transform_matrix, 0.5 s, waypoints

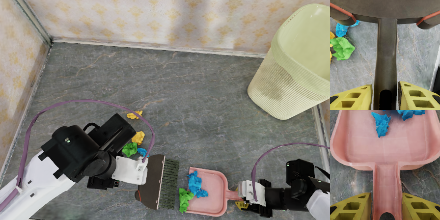R 170 -232 33, -2 66 -75, 99 -7 -8, 25. L 193 142 157, -5 -6 -100, -100 0 5, 23. Camera 142 -1 757, 39 4 -92, 9 -100 0
right matrix: 0.102 0.995 -0.016 0.170 0.746 -0.066 0.662 -0.232 0.658 -0.080 -0.749 0.033; gripper: 0.025
left matrix: 0.002 -0.999 -0.052 0.193 -0.998 0.001 -0.057 0.142 0.057 0.052 -0.997 0.157; gripper: 0.023

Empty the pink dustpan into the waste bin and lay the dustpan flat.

right matrix: 0.059 0.998 0.022 0.191 0.583 -0.052 0.811 -0.217 0.810 -0.035 -0.585 0.067; gripper: 0.000
left matrix: -0.043 -0.996 -0.082 0.190 -0.988 0.054 -0.142 0.153 0.146 0.075 -0.986 0.166; gripper: 0.000
